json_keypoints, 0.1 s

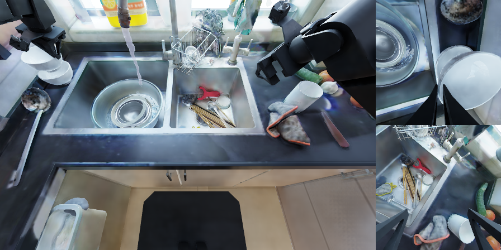R 560 -213 403, 61 5 -79, 51 -79 34, 99. L 690 499 335, -3 24 -97, 11 96 24, 8. Base. Camera 217 24 655, 50 0 -87, 0 -100 0
{"right": {"points": [486.8, -218.7, 498.0, 529.1, -165.5, 382.5, 590.3, -259.6, 423.3]}, "left": {"points": [693.7, 469.5, 451.5, 691.7, 512.6, 338.6, 688.7, 485.2, 331.8]}, "base": [0.0, 0.0, 0.000]}

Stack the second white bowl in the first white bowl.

{"right": {"points": [486.9, -218.7, 498.0, 529.3, -165.7, 382.4, 590.3, -259.7, 423.2]}, "left": {"points": [695.5, 481.6, 437.8, 691.6, 514.8, 322.1, 689.6, 495.3, 318.3]}}
